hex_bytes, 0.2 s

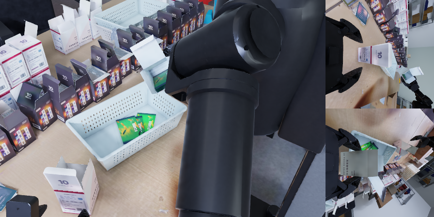R 5 573 809, -85 51 -11, -47 -68 56, 85. L -240 682 402, 11 47 87, 99 0 -12, 92. Camera 770, 0 67 75, 100 0 0

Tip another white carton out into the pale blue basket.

81D8218598357E578D22F800800800800800800000
